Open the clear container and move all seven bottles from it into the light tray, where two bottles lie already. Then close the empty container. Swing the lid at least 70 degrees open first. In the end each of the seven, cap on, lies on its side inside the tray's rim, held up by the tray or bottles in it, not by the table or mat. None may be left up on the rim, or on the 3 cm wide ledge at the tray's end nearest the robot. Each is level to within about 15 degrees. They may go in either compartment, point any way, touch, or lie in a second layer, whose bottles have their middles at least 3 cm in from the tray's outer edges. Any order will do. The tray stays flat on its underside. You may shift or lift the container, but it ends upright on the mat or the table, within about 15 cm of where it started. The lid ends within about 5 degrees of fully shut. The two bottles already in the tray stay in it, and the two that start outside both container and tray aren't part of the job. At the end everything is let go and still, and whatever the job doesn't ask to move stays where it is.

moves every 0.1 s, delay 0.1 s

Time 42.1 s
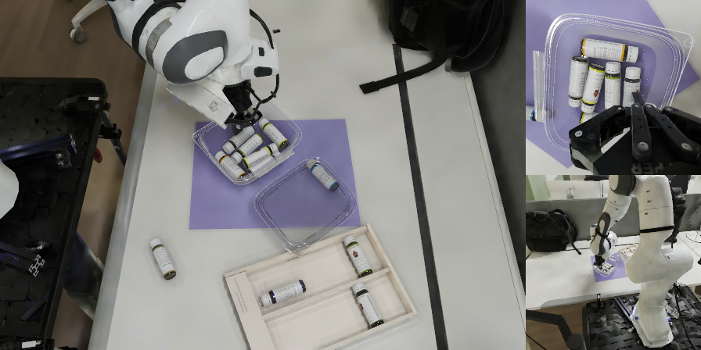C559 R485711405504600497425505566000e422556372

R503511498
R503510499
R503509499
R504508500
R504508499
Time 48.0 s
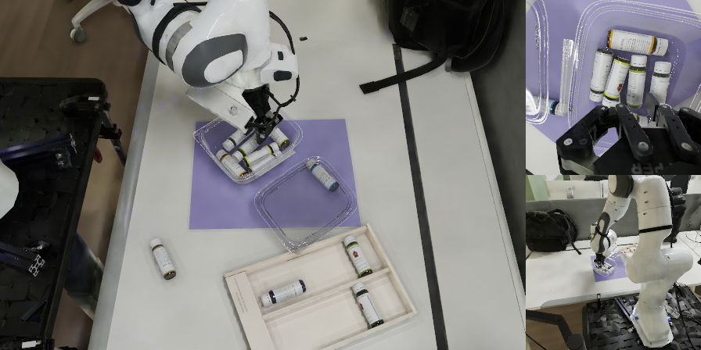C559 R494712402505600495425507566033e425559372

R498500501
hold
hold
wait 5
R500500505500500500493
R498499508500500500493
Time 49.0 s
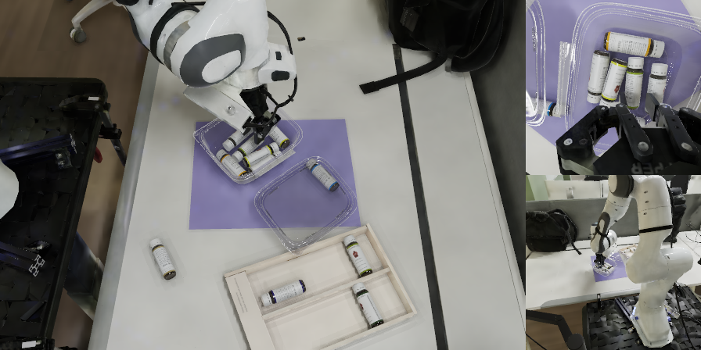C559 R493712402505600495425507566033e425558372

R497499511500501500485
R496498512500501500490
R496498513500502500484
R495498513500502501492
R495498513500502501485
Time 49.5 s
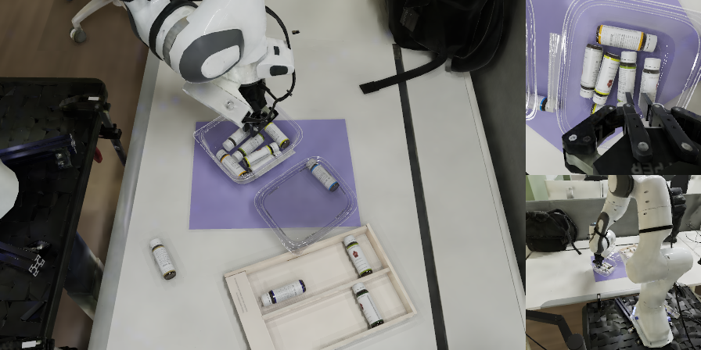C559 R492712406505600497424506565014e425558372

R495498513500502501493
R495501509499502501491
R496503507499503501500
R496506503498503501500
R496508500498502501500
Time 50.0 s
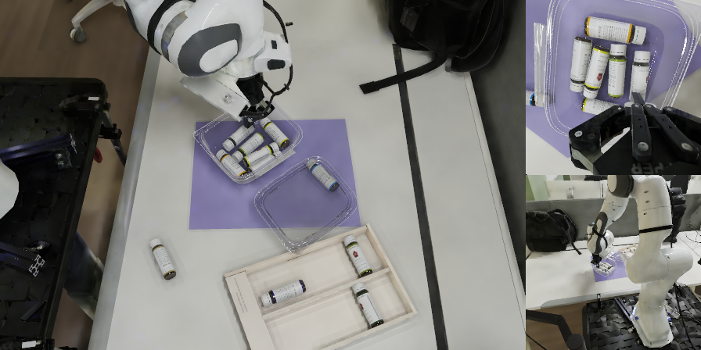C559 R490711410504600498424505565001e425558373

R497509499
R496510497
R496510495
R497510495
R499509496
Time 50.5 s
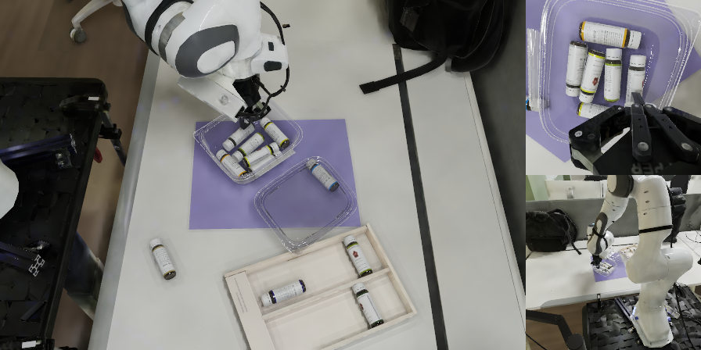C559 R488712409503600498425504566001e425558373

R501508498
R502507499
R503507499
R503506500
R503505501
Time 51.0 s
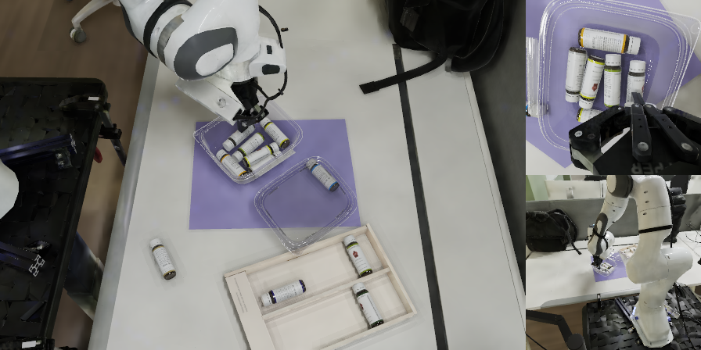C559 R487713408503600496425504566001e425558374

R504503501
R504502501
R504502501
R504502501
R504502501
R504502501
R504502501
R504502501
R504502501
R503502501
R503502502
R499502503
R496502505
R492503506
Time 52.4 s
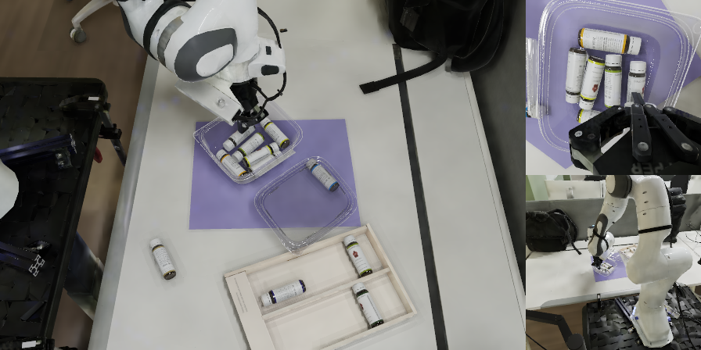C559 R488714408503600496426505567001e425559374

R488503507
R489503506
R489503504
R490494503
R491485502
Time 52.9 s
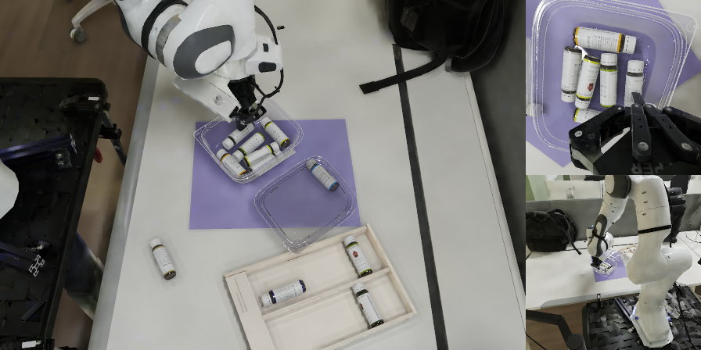C559 R487714410504600496426506567001e425558375

R495480498500500499514
R498476495499500499507
R504479489498501498532
R506484485497501497524
R506489482496501498525
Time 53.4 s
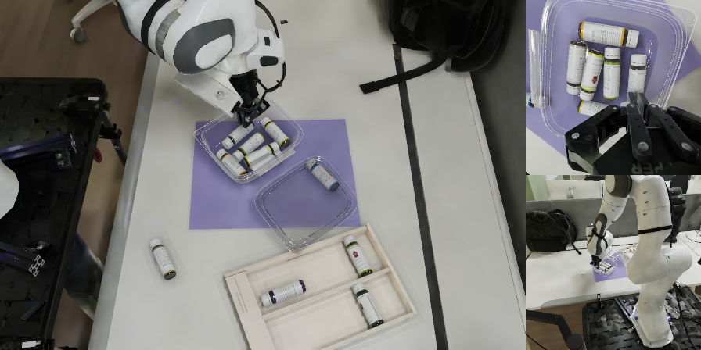C559 R489711410507600496426508567014e423557375

R506494483496500498516
R506495488496500498507
R507496491497500498500
R507496494497500498500
R506500496
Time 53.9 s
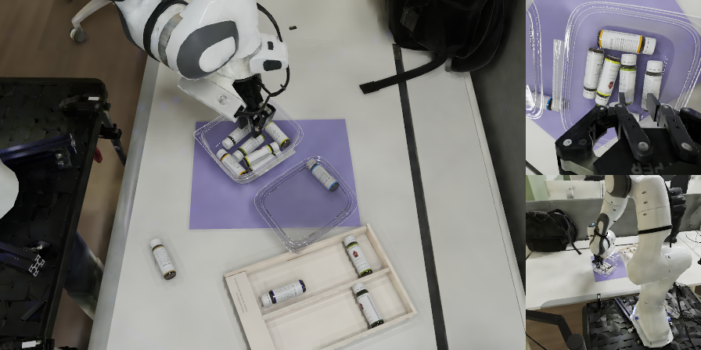C559 R492710405509599492426512567035e423557376

R504503497
R503506498
R503505499
R503503499
R503500499
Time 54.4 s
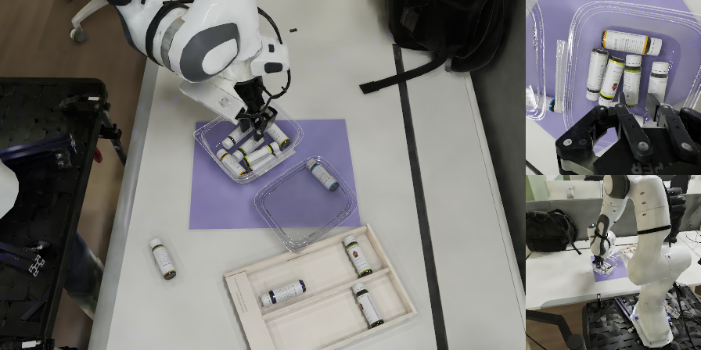C559 R493712404510599490426514566035e424558377

R502498500
R502498500
R501498500
hold
hold
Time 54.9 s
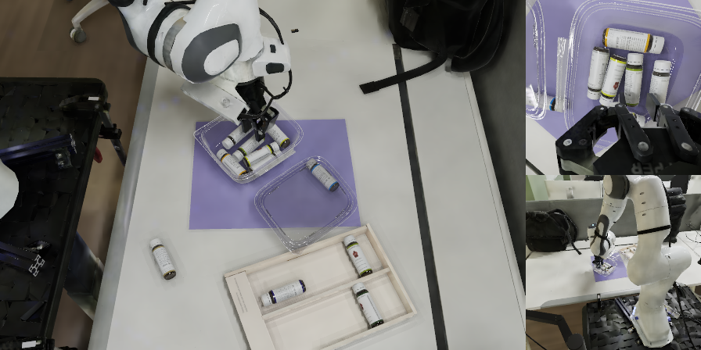C559 R493712404510599491426514566035e424558377

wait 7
R500502499500500500491
R501505499500500500491
R501508499500500500493
R502512499
R502514499
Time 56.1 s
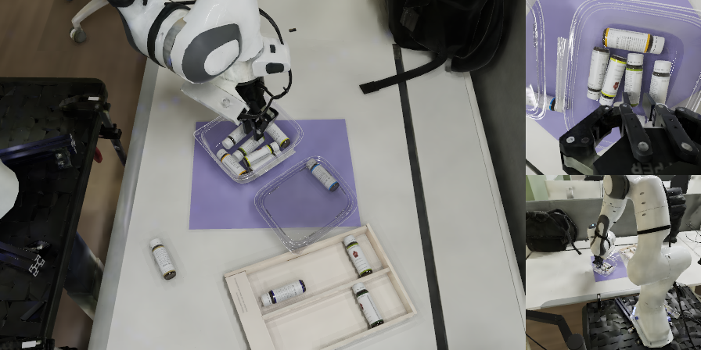C559 R493712404510599490426514566025e424559377

R504515499
R504513500
R505513501
R505513502
R505512502
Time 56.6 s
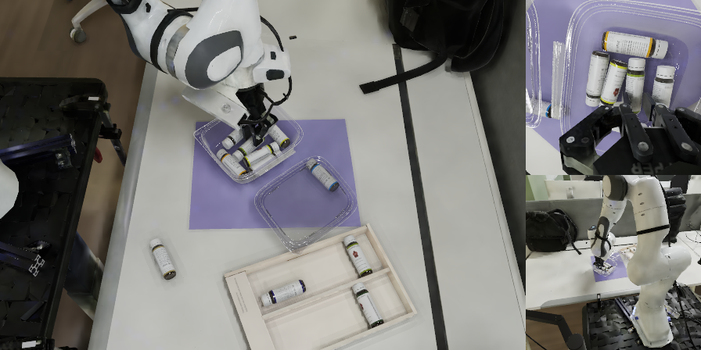C559 R493716403509599489426514566025e426560377

R505510503
R505507503
R505505503
R504505503
R504504503
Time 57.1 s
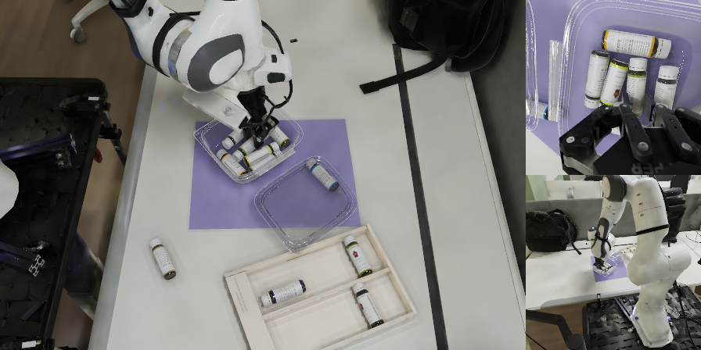C559 R493717403509599489426514566025e427562378

R503504502
R502503501
R501502500
hold
hold
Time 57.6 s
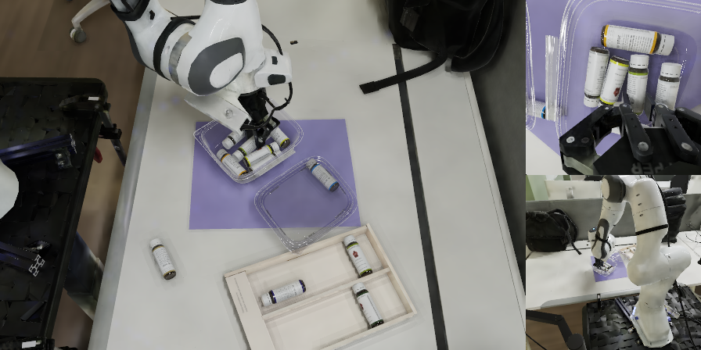C559 R494719403510599491426514566025e428563378

hold
R500499500500500500475
R500499500500500500475
R500499500500500500477
R500499500500500500477
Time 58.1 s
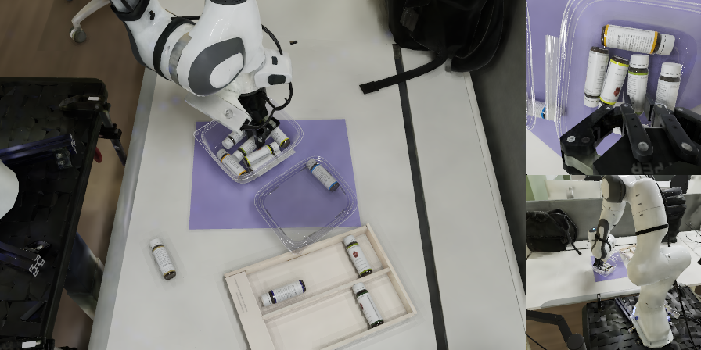C559 R494719403511599491426514566023e428562378

R499491501500500500477
R498483501
R497467502
R495453502
R493441497
R490435491
R490444476500501504490
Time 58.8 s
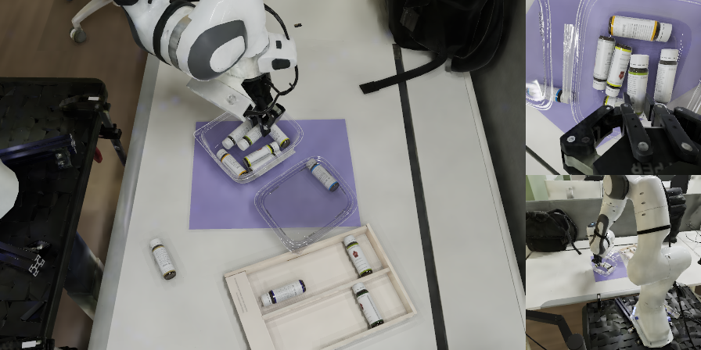C559 R498709405513599491428515567023e424558376

R490456465502503505490
R491473456503504506490
R492486453504504507490
R494493453504504507490
R495495456505504507490
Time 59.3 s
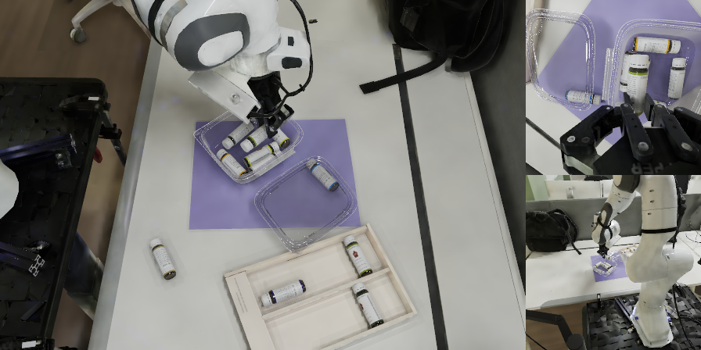C559 R501696392510599493432512572023e416551369

R496495459505504506490
R498495461505504506490
R500495462505503506490
R502495463506503506490
R505495463506503506490
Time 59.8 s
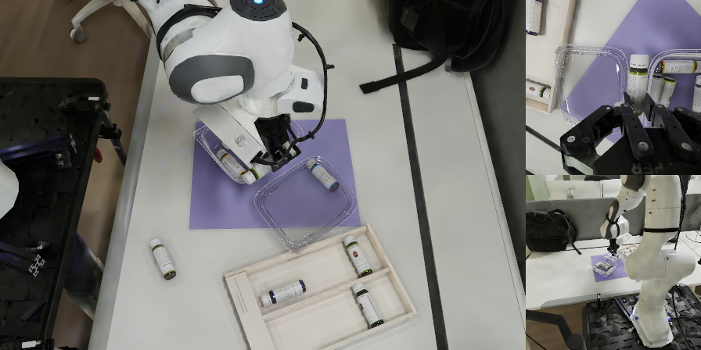C559 R503696374506600497438506578023e417551361

R506496464507504506490
R508498465507504506490
R508499466508503506490
R509499466508503506490
R510499466508503506490
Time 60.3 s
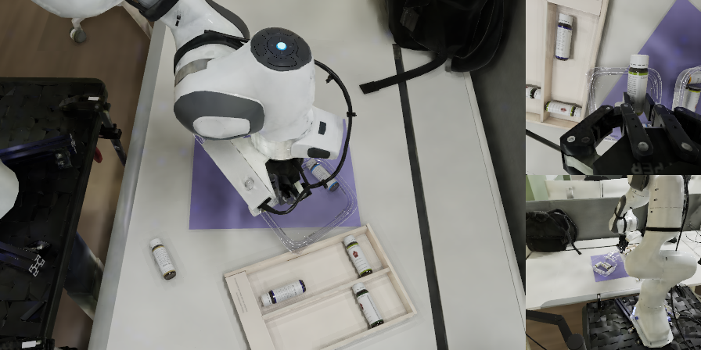C559 R506695356502600501445500583023e418552354

R511498467508504506490
R511498467509504505490
R511498467509503505490
R511499467509503505490
R512500466509503505490
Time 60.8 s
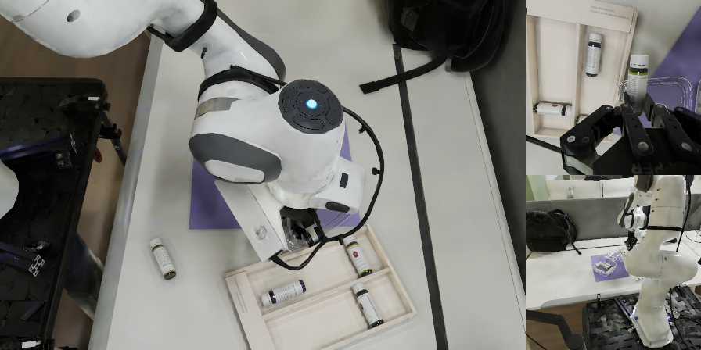C559 R510695340498600507452493587023e421555347

R513500466509504504490
R513502466509504504490
R513504466509504504490
R510503479508502503490
R510504483508501503490
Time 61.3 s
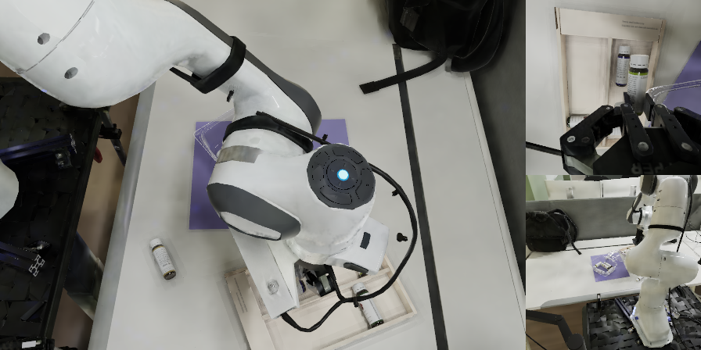C559 R514696323495599512460487591023e424561339

R509504486508501503490
R509503487508501503490
R507501492507500502490
R506500494507499501490
R505500496507499501490
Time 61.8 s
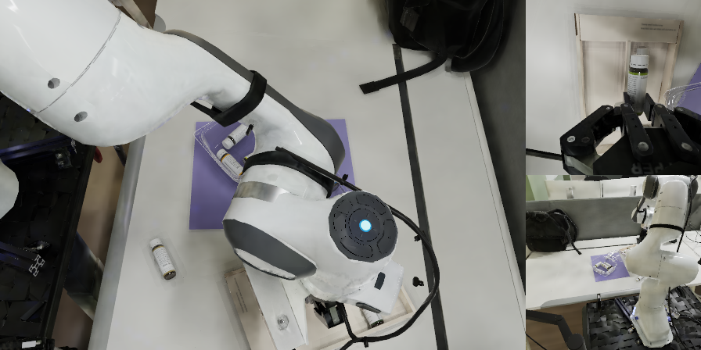C559 R517698315493599515464483592023e427566334

R504499497507499501490
R504499497507499501490
R503498500507499501490
R502498500507499501490
R502499500506499501490
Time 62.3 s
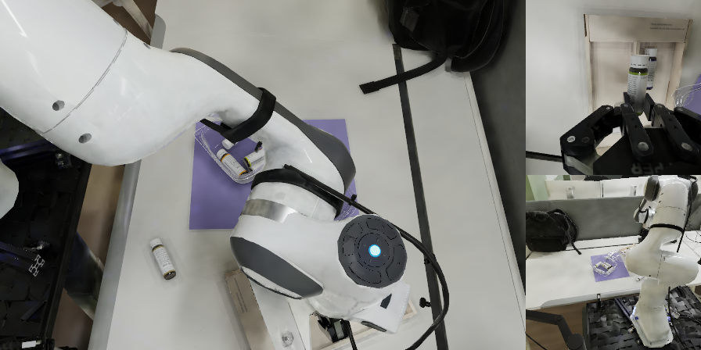C559 R518700312492598517466481592023e428569332

R502499499506499501490
R502498501506499501490
R502497503506498501490
R501496505506498500490
R501495507506498500490
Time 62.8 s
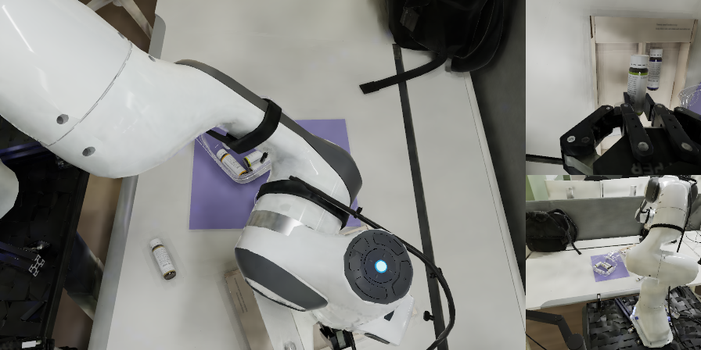C559 R519701309492598518467481592023e429571331

R500495507506498500490
R499495508506498500490
R500496506505498500490
R500497504503498500490
R500498503
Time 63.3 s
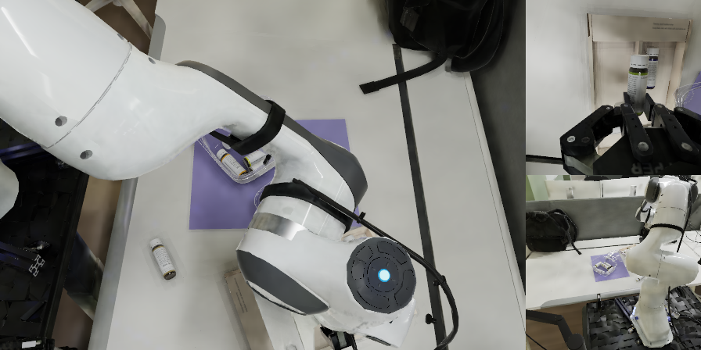C559 R519700310491597521466477591023e429571331

R501500503
R501500503
hold
hold
hold
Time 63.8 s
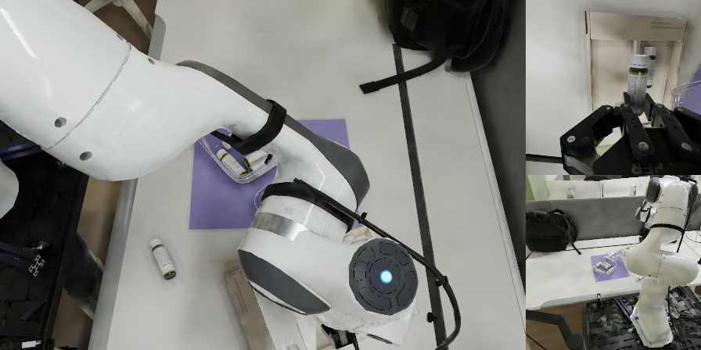C559 R519699311491597523465476590023e429572330

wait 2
R499507499
R499514498
R499522497
R500527495
R501529494
R503528493
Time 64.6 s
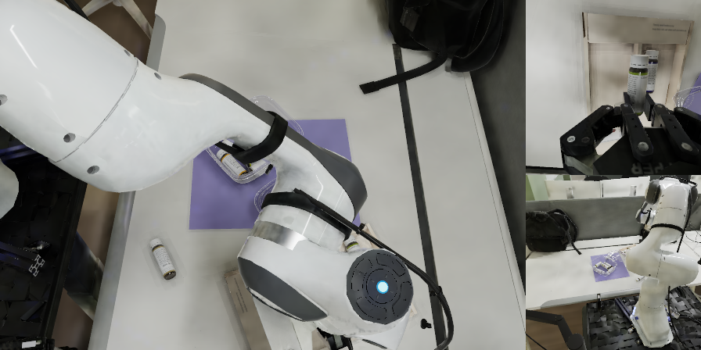C559 R517705311489596524466474590023e431574329

R503525494
R504521494498500498490
R503518494497500498490
R503515493497500498490
R503514493497500498490
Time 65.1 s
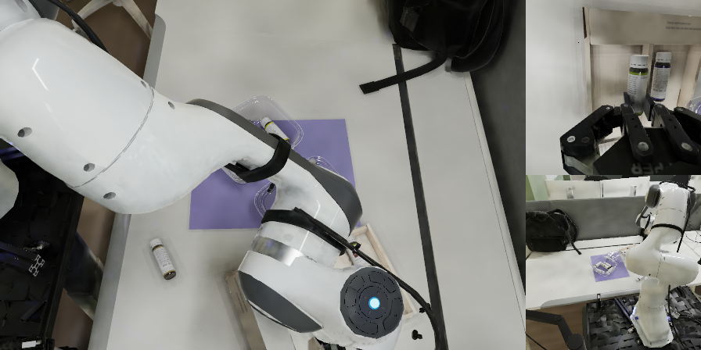C559 R517712311490596525466473590023e433579327

R502513493497500498490
R502511493497499498490
R502511493497499498490
R502511493497499498490
R502510493497499498490
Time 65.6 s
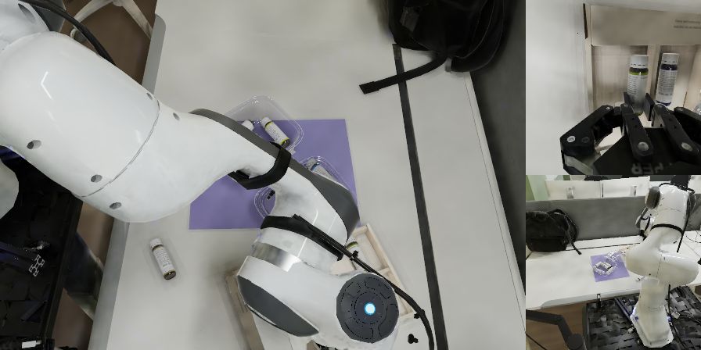C559 R517716311490596525466473590023e433581327

R502508493497499498490
R502506493497499499490
R502504493497499499490
R502503494497499499490
R501503494497499499490
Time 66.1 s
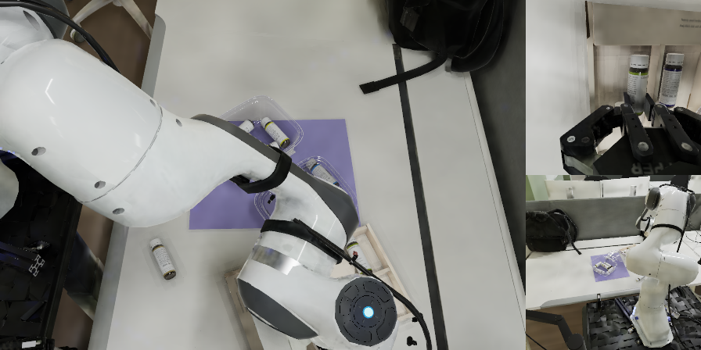C559 R517717311491596525466473590023e434582326

R500502496
R499502498498500500514
R499502500498500500505
R499501501499500500505
R498500501
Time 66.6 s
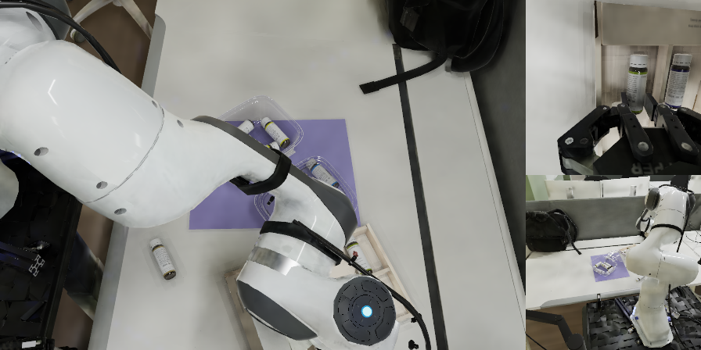C559 R518718309491597523465476591028e434582327

R497500501
R497500500
R497500500
R498500501
R498499501
R499499501
R499498501
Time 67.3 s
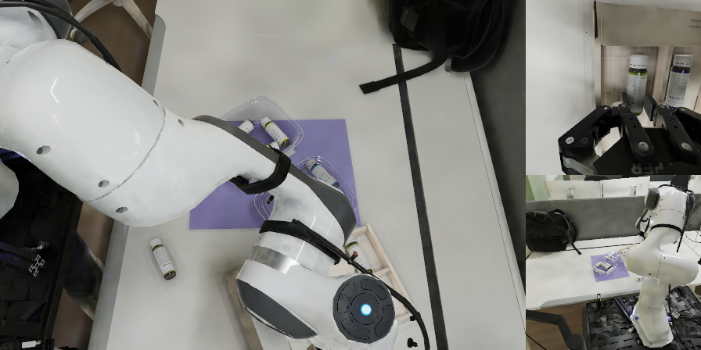C559 R517719309491597522465476591028e434582327

R499498501
R499498501
R500498501
R500498501
R500490499
R501482497
R501467496
R500455496
R496444500
R493437504
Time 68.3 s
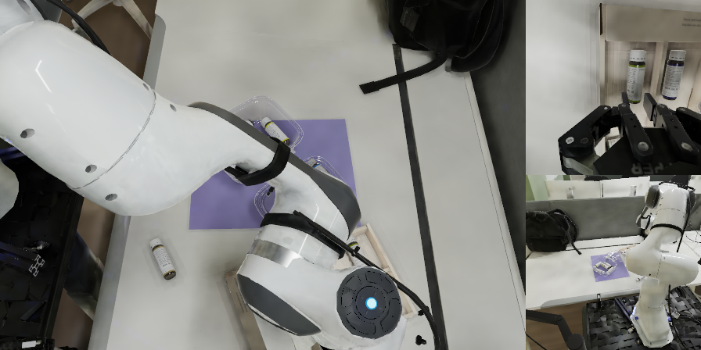C559 R520711307493598521465478591028e432578328

R489446517501500502500
R486456529500499501500
R483474541499498501500
R481487548498497500500
R482495550497497499494
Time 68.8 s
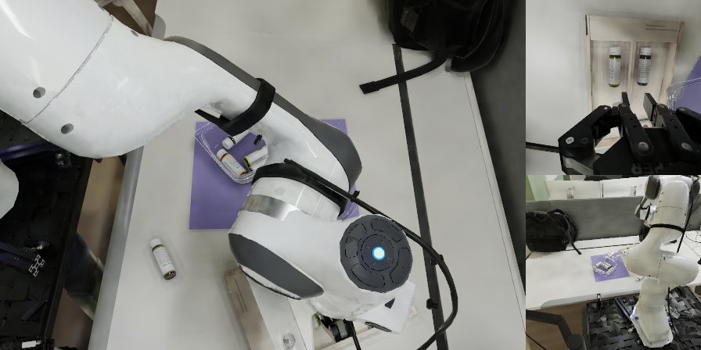C559 R518694313493598519463480591028e426566333

R483498549496497498494
R484498547495497498493
R484496545495497498500
R485495544495497498500
R485495544495497497500
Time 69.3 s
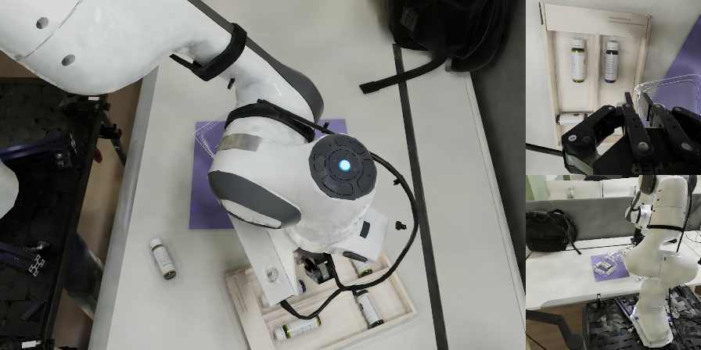C559 R513694331494599514459485590019e422559342

R486495543495497497500
R486495543495497497500
R487495543495498497494
R488495543495498497494
R488495543495497497493
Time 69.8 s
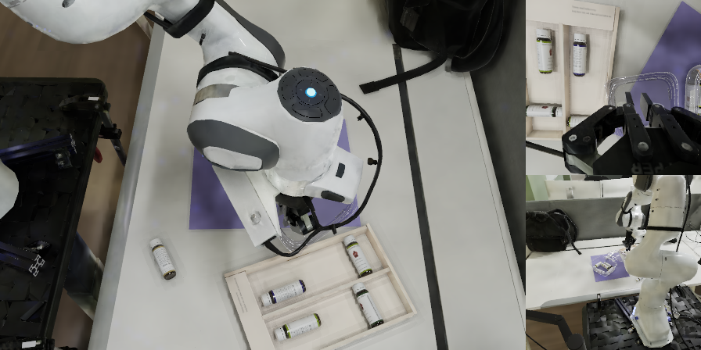C559 R508693348497600508455491589016e419553350

R488495543495497497500
R489495543495497497500
R489495544495497497500
R490495544495497497495
R490495543495498497495
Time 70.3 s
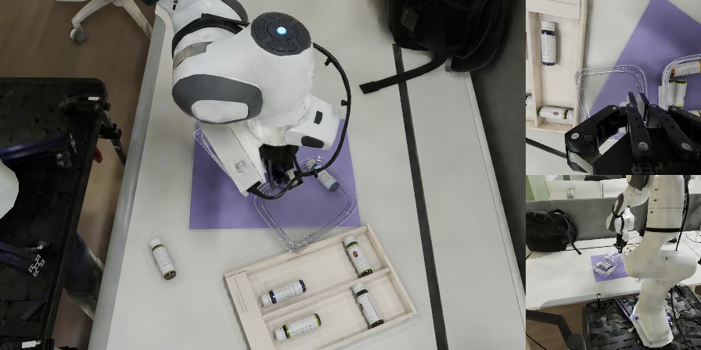C559 R503693365500600502451498587011e415550358

R490497543495498497494
R491498542495498497500
R495498528496498498500
R496500524497499498500
R498502520497499498500
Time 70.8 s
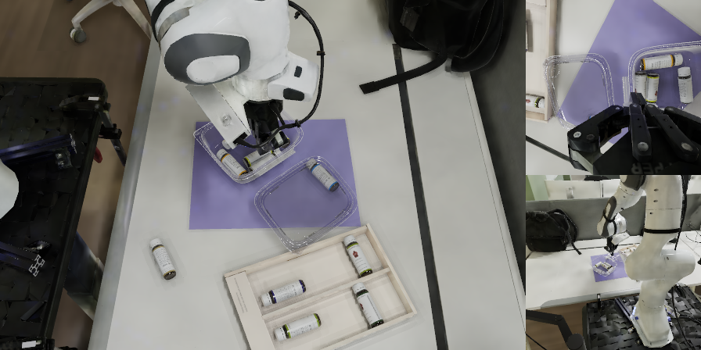C559 R498693381502600496448504585004e413548364

R499503519497499498500
R501502514497499499496
R502503512
R503503510498500499500
R503504509
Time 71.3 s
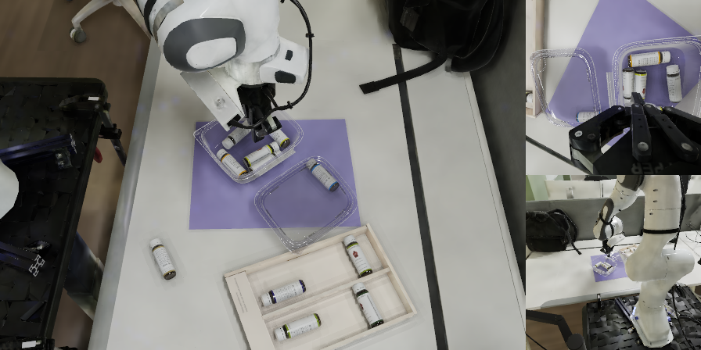C559 R496694388504600494447507584000e413548367

R503505509498499499500
R505505507
R505505507
R505506507
R505507508499500499500
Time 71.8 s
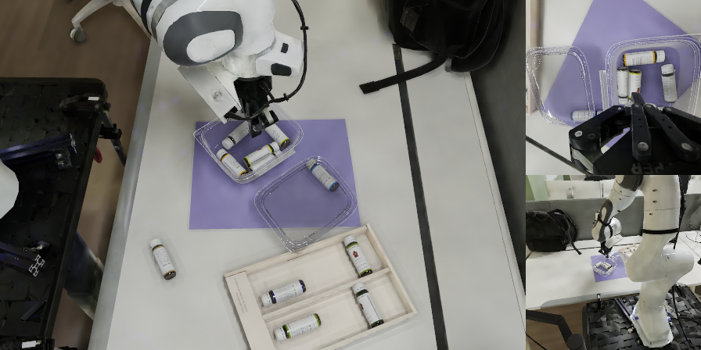C559 R494694391504600492446509584000e413548368

R506507507
R506506505
R507505503
R508504501
R508504501
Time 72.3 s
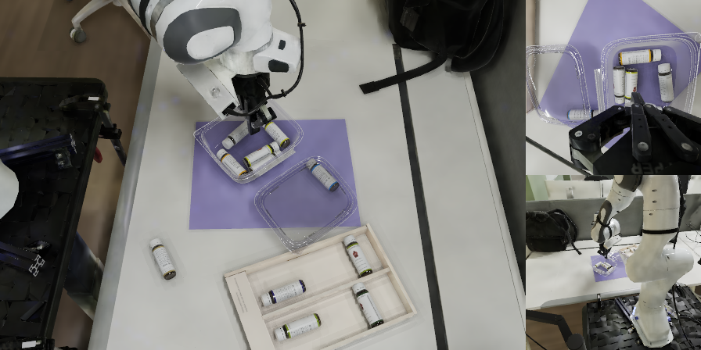C559 R494695393505600492446510583000e413549369

R508504501
R507504502
R507503502
R507502502
R505501501
